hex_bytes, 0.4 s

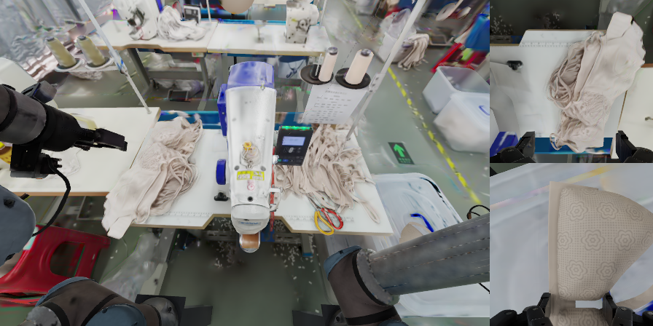R 716 818 145, 0 100 0, 34 0 94, 60. L -350 346 311, 1 88 47, -100 -1 6, 88. Camera 754, -3 81 59, 100 3 0

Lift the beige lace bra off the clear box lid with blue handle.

8087FF71C800800800C73800800800800800800000
